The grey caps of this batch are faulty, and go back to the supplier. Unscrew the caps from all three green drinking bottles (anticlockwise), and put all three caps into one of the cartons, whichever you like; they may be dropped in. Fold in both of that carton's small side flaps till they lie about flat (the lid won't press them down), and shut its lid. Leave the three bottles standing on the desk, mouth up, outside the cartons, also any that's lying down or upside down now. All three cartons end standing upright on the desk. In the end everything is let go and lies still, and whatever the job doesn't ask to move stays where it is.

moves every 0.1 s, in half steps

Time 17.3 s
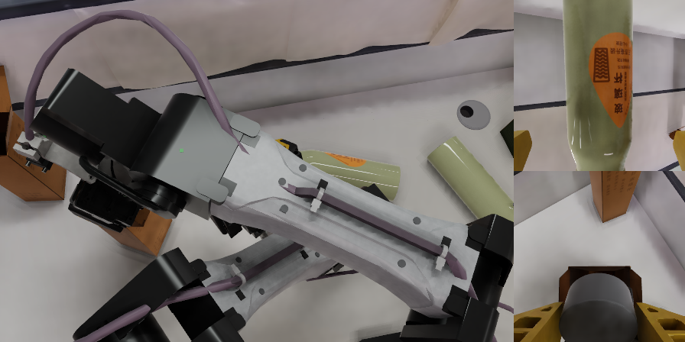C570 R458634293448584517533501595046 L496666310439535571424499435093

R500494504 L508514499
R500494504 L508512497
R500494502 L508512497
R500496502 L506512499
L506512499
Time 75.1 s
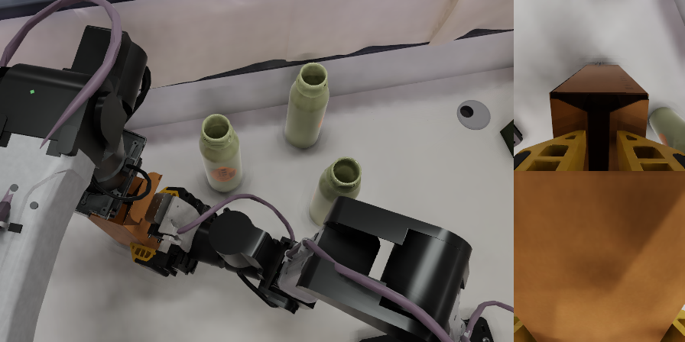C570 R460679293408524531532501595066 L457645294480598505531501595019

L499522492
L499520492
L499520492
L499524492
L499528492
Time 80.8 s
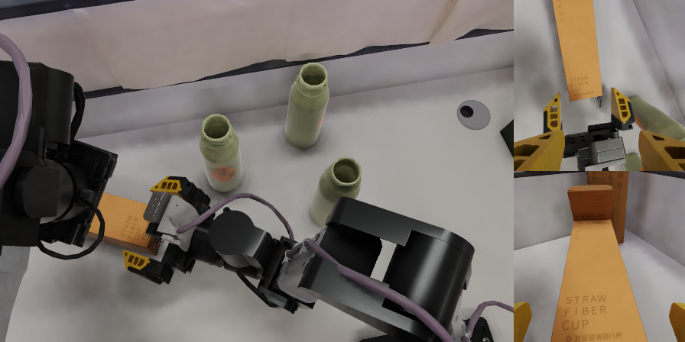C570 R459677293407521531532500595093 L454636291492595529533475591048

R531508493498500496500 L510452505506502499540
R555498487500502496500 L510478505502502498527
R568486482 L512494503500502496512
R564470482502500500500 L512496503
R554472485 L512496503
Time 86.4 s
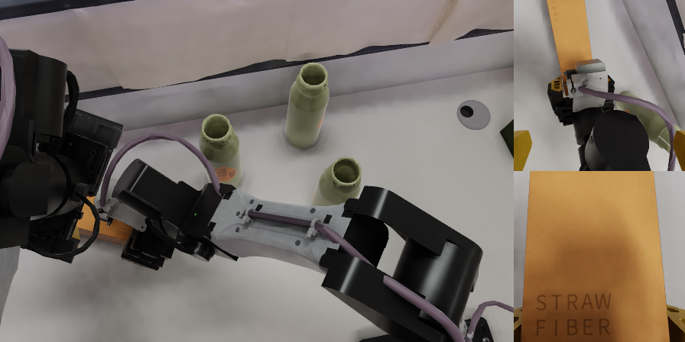C570 R457689294445582513526502596067 L455630291493594532533472590093

R490508499502500498491
R490508499502500498494
R490508499502500498494
R490508499502500498494
R517514494500500496504 L486508497502512502500
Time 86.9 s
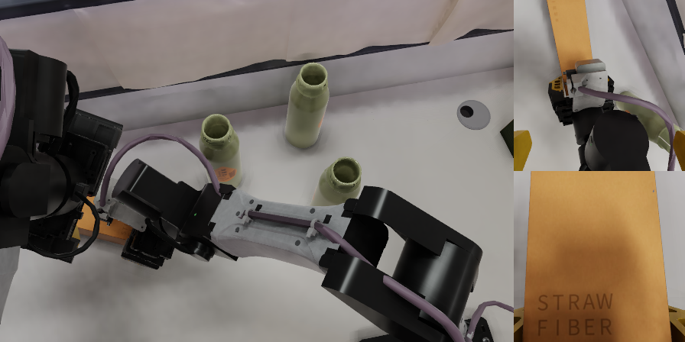C570 R457689294445582514526502596066 L455630291494594532533472590093

R543518488 L473516491504526504500
R566518480 L460532480503540508460
R589518474497500494500 L455544468501550512460
R593518473495498491500 L459552462499558514460
R595516475497500494500 L461556462498562516460
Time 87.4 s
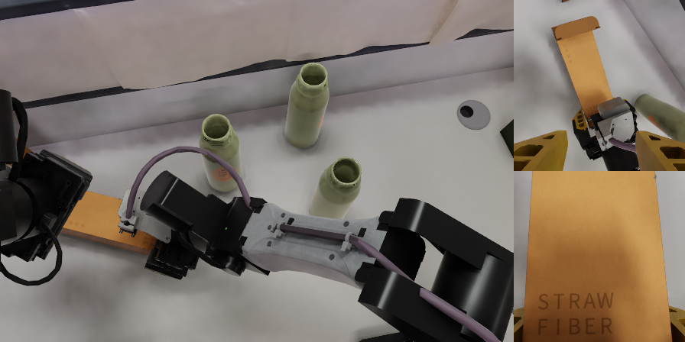C570 R467689290444582514526501597066 L446637287496594534552473581034

R597516477497500494500 L465558463498564518460
R597516477497500494500 L469560463500564518476
R595516477497500494500 L474562461502564518494
R595516475497500492500 L476566461502564518500
R593516473497500492500 L479568464502564518500
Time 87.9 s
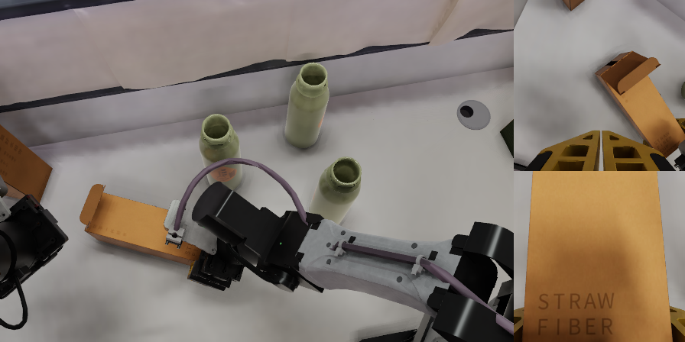C570 R483689286445582515527500596066 L438649279497594535578481560000

R591516475497498492500 L481572466500564518500
R578516479497498494500 L486568481504564518500
R566516482499498494500 L489564493508564517500
R544514484498498496500 L493558507511564513500
R531514487496498496500 L498556516513562509500
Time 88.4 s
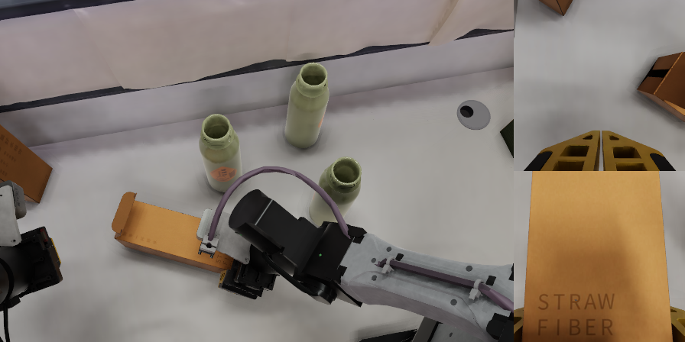C570 R493689284446583515526500596065 L433661278499592539595488529000

R523514492496498496500 L502552524515560510500
R521514492496500496500 L506552525515558508500
R521514492496500496500 L507546527517556508500
R521514492497500494500 L507542527519554508500
R521514492496500496500 L510538525520550506500
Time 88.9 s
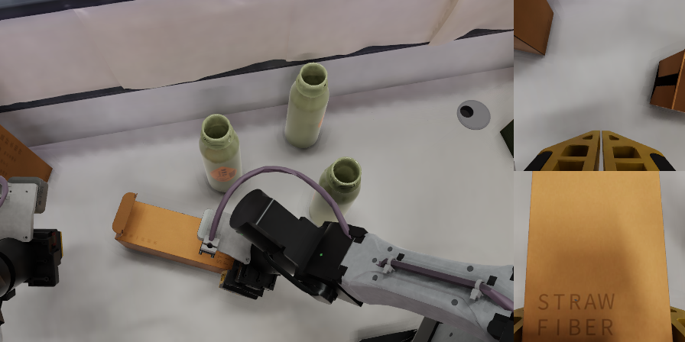C570 R493689284446583515526500597065 L431669285506587548600495496000

R521514492 L512534521520544506500
R521514492496500496500 L512528517516538504500
R521514492496500496500 L515524511514532503500
R521514492496500496500 L512520505510522501500
R519514492496500496500 L510516497506512499500
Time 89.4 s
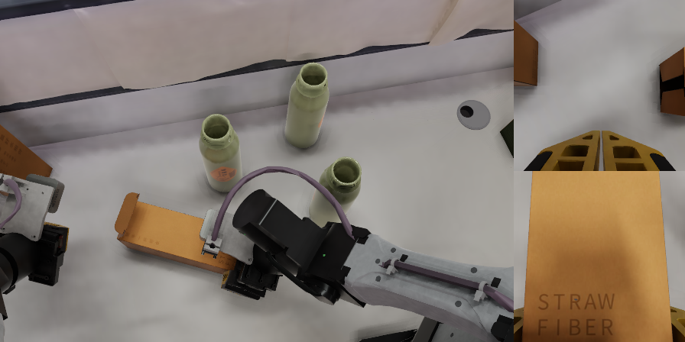C570 R494689284446583515526500596065 L432672288512584553597500477000

R515514493 L508512497502508496500
R511514493497500494500 L507512495502504496500
R511512495499500494500 L506510497
R511512495 L506510497
R509512495 L506510497
R509512495 L507510495
R511512495 L507510495
R511512495 L506510497
R511512495 L506510497
R509512495 L507510495
R509512495 L507510495
R511512495 L507510495
R511512495 L507510495
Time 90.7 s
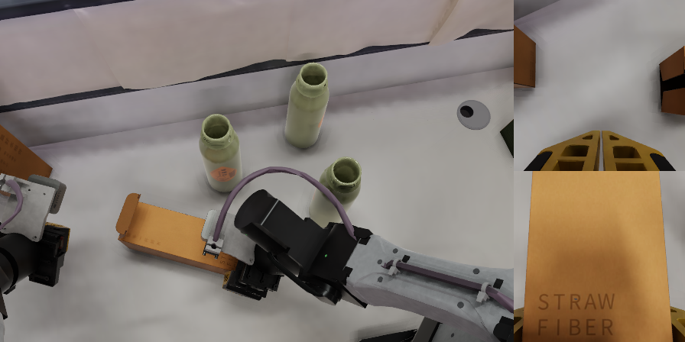C570 R495689284446583515526500597065 L432673288513584553597500476000

R511512495 L507510495
R509512495 L504506496
R509512495
R509512495
R509512495
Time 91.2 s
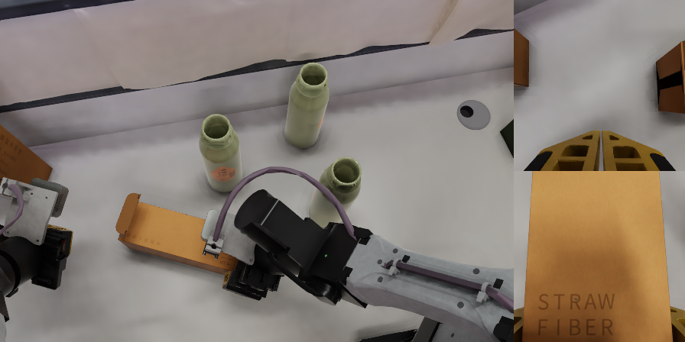C570 R495689284446583515526500597065 L433674288515583554597499475000

R509512495
R509512495
R509512495
R509510495
R508510497
R508510497
R508510497 L524498482492502501500
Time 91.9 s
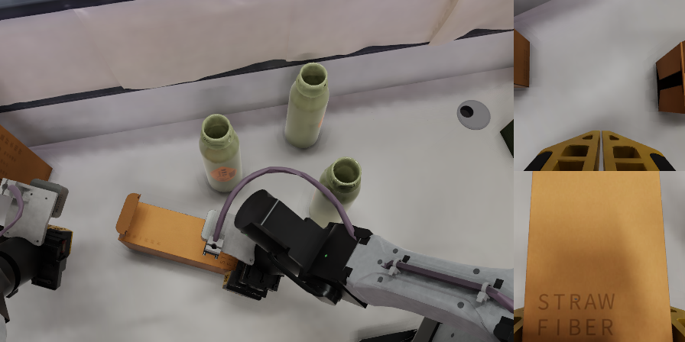C570 R495689284446583515526500597065 L433674287515583554597499475000

R507510495 L548496464486504501500
R507510495 L563496454484506502500
R508510497 L561498456483504504500
R508510497 L558502457483504504500
R508510497 L556504457483506504500
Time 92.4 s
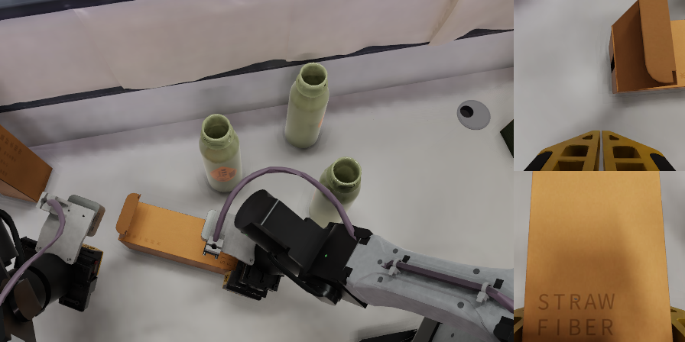C570 R495689284446583515526500597065 L447672280518586547594498467000

R507510495 L558504463487508505500
R507510495 L559504470492510503500
R508510497 L561498490500510502500
R508510497 L562492508508508499500
R508510497 L555494529511502495500
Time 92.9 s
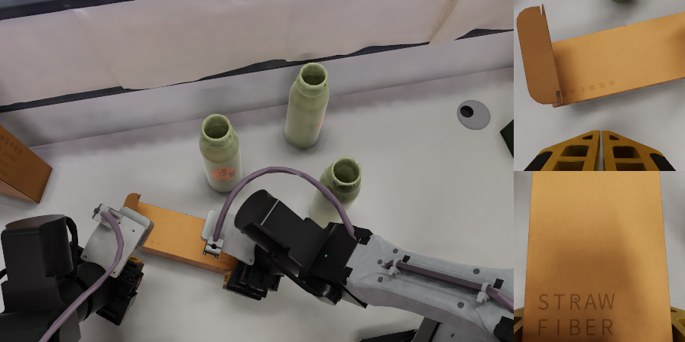C570 R495689284446583515526500597065 L461670278524584548588501453000

R508510497 L550500539509498493500
R508510497 L534520541501494494500
R507510495 L522538542494492497500
R507510495 L511544535490490501500
R508510497 L505540527490492503500
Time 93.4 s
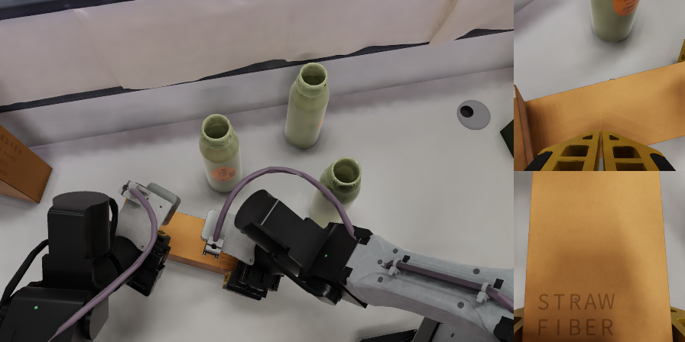C570 R495689284446583515526500597065 L468673288528581552588500452000

R508510497 L501526514494492503500
R508510497 L497516506494494503500
R508510497 L483500504496496502500
R508510497 L471488513
R507510495 L464478517
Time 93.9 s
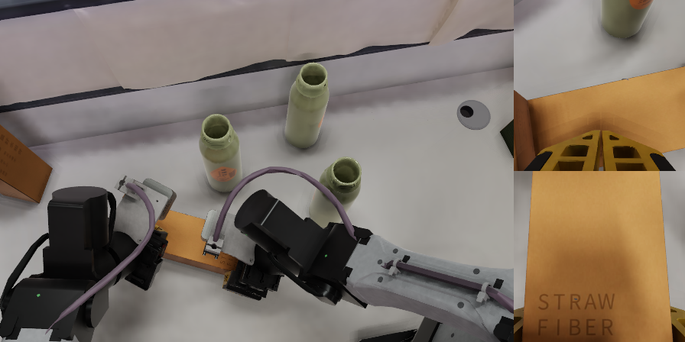C570 R495689284446583515526500597065 L467675289527582551589499455000

R507510495 L468466519
R508510497 L470460521504504500500
R508510497 L470460519504506500500
R508510497 L466466521504506500500
R507510495 L464470521504506502500
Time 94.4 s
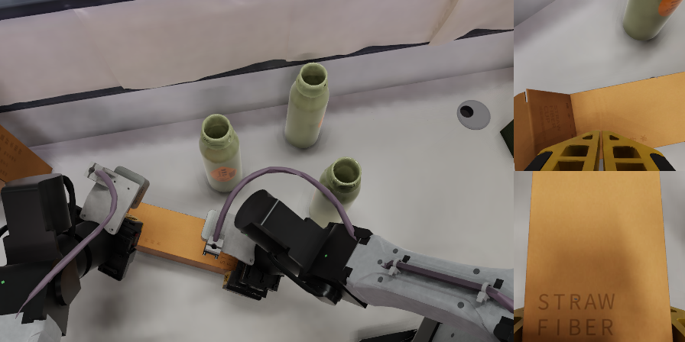C570 R495689284446583515526500597065 L458670292526582551590498457000

R507510495 L462478520504506502500
R508510497 L462484520504506500500
R508510497 L464500519504506498500
R508510497 L466514515506508497500
R507510495 L468518515508508497500
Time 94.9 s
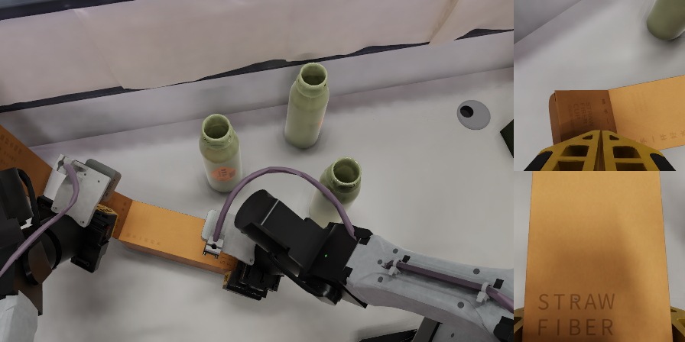C570 R495689284446583515526500597065 L449670295527580554590499457000

R507510495 L471526511509508495500
R508510497 L480536504507510493500
R508510497 L484540502507512493500
R508510497 L490542501507516493500
R508510497 L496544502507518493500
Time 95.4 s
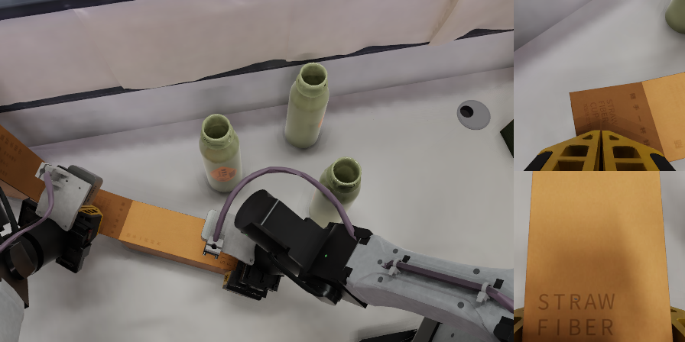C570 R495689284446583515526500597065 L443677296531575558588500453000

R508510497 L502546500509520491500
R507510495 L506548499511522489500
R507510495 L513546495511524487500
R508510497 L521546492513524487500
R508510497 L529540491513524487500
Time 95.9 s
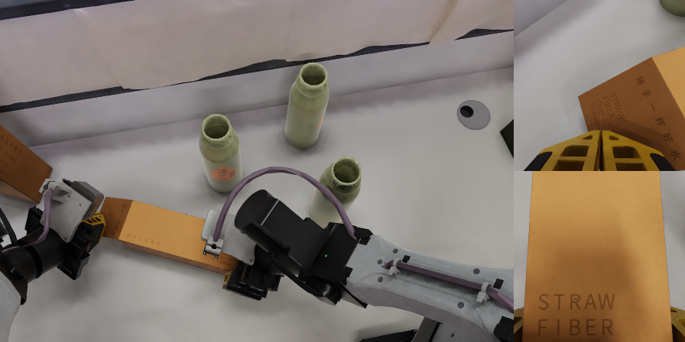C570 R495689284446583515526500597065 L443686296542568560582500443000

R506510497 L535538489511522487500
R507510495 L543532488507520487500
R506510497 L550528487505516488500
R508510497 L547518488501510492500
R508510497 L543510488498506496500
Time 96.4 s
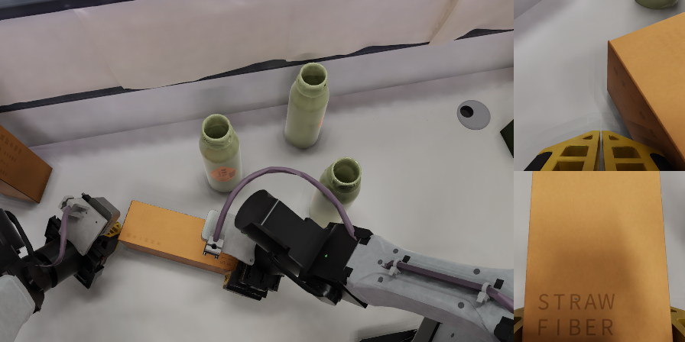C570 R495689284446583515526500597065 L448691295548563561577502437000

R506510497 L533506491494502495500
R506510497 L531506489493502493500
R504510496 L531506489493504489500
R504510496 L531506489495506489500
R504510498 L531504489495508489500
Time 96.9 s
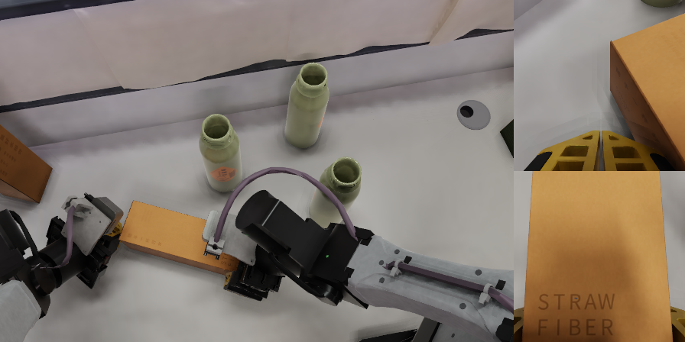C570 R495689283446583515526500597065 L448691295545564562579504438000

R506510499 L531504489495508489500
R504510498 L506498499495508489500
R504510498 L479490510497508488500
R504510498 L471468513495502493500
R504510498 L464444517495494506500
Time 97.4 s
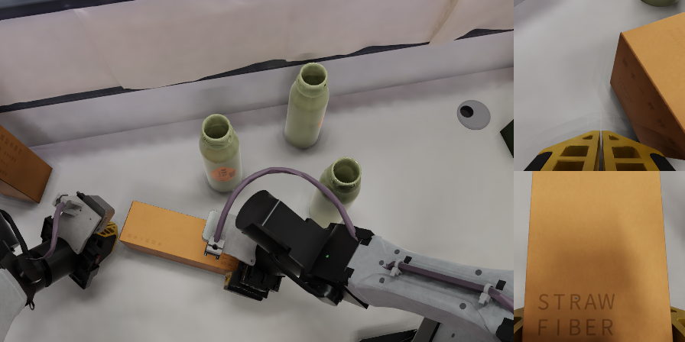C570 R495689283446583515526500597065 L446690294550565557578495438000

R504510498 L475436514490488515500
R504510498 L479440510486482521500
R504510498 L482454504478476520500
R504510496 L484462500474472520500
R504510496 L480468500474472518500
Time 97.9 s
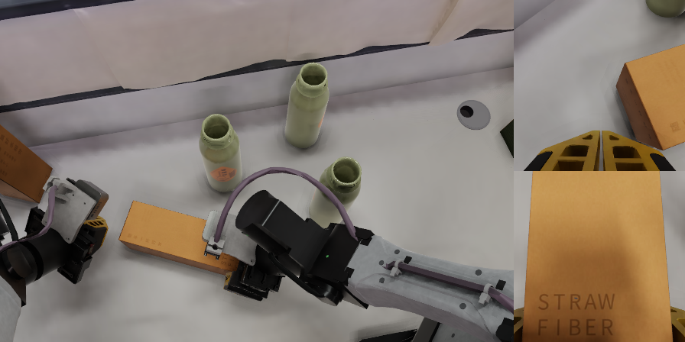C570 R495689283446583515526500597065 L445680293537575554584498446000

R504510498 L478470502478472516500
R504510498 L480476502481476514500
R504510498 L482478502485480513500
R504510498 L485482505489486509500
R504510498 L487484507495490508500
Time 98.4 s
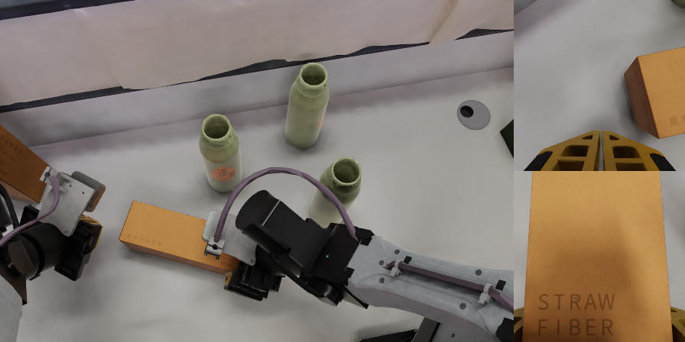C570 R495689283446583515526500597065 L443678292527583549590497456000

R504510498 L491486509497494506500
R504510498 L495486510
R504510498 L497486510
R504510498 L497486510
R506510499 L497486510
